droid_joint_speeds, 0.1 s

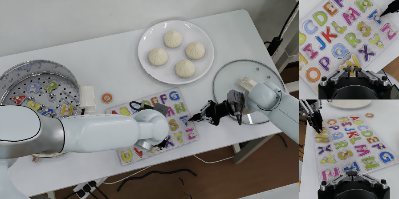R joints -30 36 -28 70 27 4 -52, 462 -220 14, 18 69 -70, 97 -24 1, 0. L joints 155 82 -86 -91 -140 28 -44, 401 -60 43, 10 -9 -99, -61 -79 1, 8. Camera 118 33 1071, 40 -11 -91, -26 -96 0

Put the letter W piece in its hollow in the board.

[0.00, 0.00, 0.00, 0.00, 0.00, 0.00, 0.00, 1.00, 0.03, 0.01, 0.02, 0.07, 0.05, 0.03, 0.07, 1.00]
